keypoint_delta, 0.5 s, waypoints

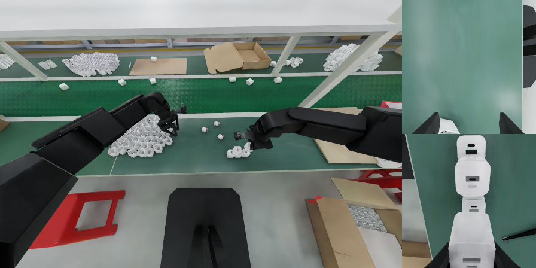R 230 472 214, -1 100 0, 0 0 100, 33. L -127 477 292, 38 85 -36, 1 -39 -92, 51. Base. Camera 602, 0 86 50, 100 1 0

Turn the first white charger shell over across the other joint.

R498504498500499506500499494 L501501475403558569444510565 B500500500
